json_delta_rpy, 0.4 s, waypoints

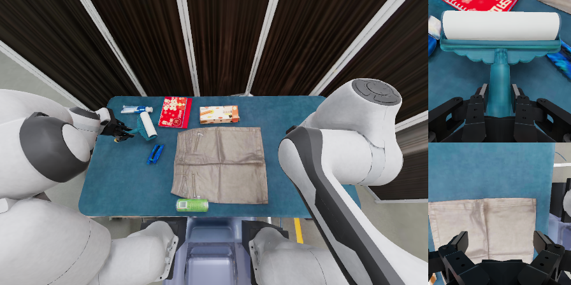R 322 -245 304, -3 1 -100, -100 0 3, 85. L 489 466 77, 23 -39 -89, -86 -50 0, 29. Camera 151 -4 837, 37 3 -93, 5 -100 -1

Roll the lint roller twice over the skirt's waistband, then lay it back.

{"left": {"position": {"x": 0.1, "y": -2.5, "z": 2.5}, "rotation": {"roll": 0.1, "pitch": 0.0, "yaw": -0.2}, "grip": 0.00}}
